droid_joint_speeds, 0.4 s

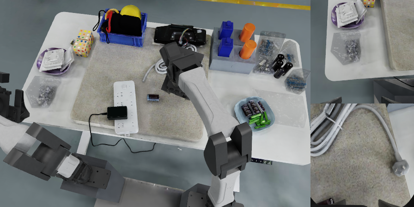R joints 35 111 104 -67 16 42, 340 -34 105, 37 -8 -92, -17 -98 2, 61. L joints 75 80 83 -85 33 72, 116 467 173, 56 -1 -83, 1 -100 1, 73. Camera -59 -45 873, 41 10 -91, 23 -97 0

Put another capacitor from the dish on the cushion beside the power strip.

[-0.37, -0.12, -0.21, 0.06, 0.01, 0.18, 0.17, 0.00, 0.00, 0.00, 0.00, 0.00, 0.00, 0.01]
